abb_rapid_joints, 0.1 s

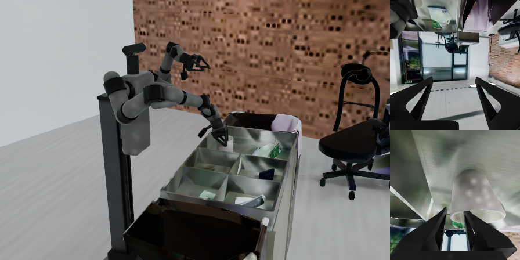R joints 57 169 92 -110 -6 -16 -57, 460 37 28, 43 5 -90, -12 99 0, 35. L joints 33 68 126 -142 9 -66 -71, 274 250 350, 93 1 -36, -1 100 1, 89. Camera 918 -1653 732, -32 88 -34, 94 34 0
T_ROB_R: MoveAbsJ [56.6,169.3,92.0,-110.3,-5.8,-15.8,-57.2], vmax, fine, tool0;
T_ROB_R: g_MoveTo 34.9;
T_ROB_L: MoveAbsJ [33.1,68.0,126.2,-141.6,9.2,-66.3,-70.6], vmax, fine, tool0;
T_ROB_L: g_MoveTo 88.9;

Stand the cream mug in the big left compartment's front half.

T_ROB_R: MoveAbsJ [57.2,169.4,92.3,-110.4,-6.3,-16.0,-57.2], vmax, fine, tool0;
T_ROB_R: g_MoveTo 36.4;
